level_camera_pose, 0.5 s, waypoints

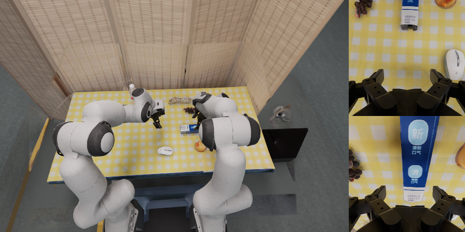R 165 1158 689, -45 89 0, 7 4 -100, 85. L -70 1101 664, 31 95 3, 11 -1 -99, 84. Camera 1242, 2 84 54, 100 -2 0
R541790422455589500507504400085 L482775416531595503511499401084

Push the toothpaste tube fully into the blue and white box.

R544778419455589497507500400085 L482775416530595503512500401085
